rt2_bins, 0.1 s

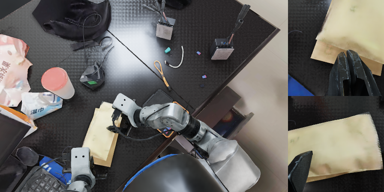R 291 1 54, 55 58 -60, 57 -78 -24, 82. L 216 134 40, 54 -30 -78, -48 -88 0, 0. Camera 85 13 722, 30 -19 -93, -54 -84 0

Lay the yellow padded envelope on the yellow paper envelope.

0 126 131 125 128 127 129 0 127 131 125 129 128 128 255
